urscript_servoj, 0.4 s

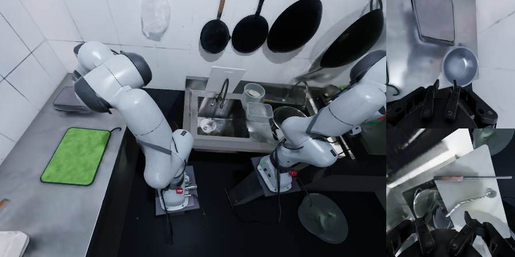R joints -70 3 1 -150 36 155 20, 180 -722 419, 26 -2 -96, -81 53 -23, 88. L joints 52 25 -22 -109 -3 149 -39, 617 653 509, 35 1 -94, 90 -29 34, 44. Camera -259 311 1274, 53 -16 -83, -17 -98 8
servoj([-1.2174, 0.0437, 0.0176, -2.6198, 0.6199, 2.7078, 0.3516]) # right
rq_move(0) # right
servoj([0.9133, 0.4307, -0.3840, -1.8997, -0.0532, 2.6070, -0.6733]) # left
rq_move(127) # left

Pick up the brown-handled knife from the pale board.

servoj([-1.2659, 0.1761, 0.0284, -2.5386, 1.0026, 2.8253, 0.8742]) # right
rq_move(128) # left
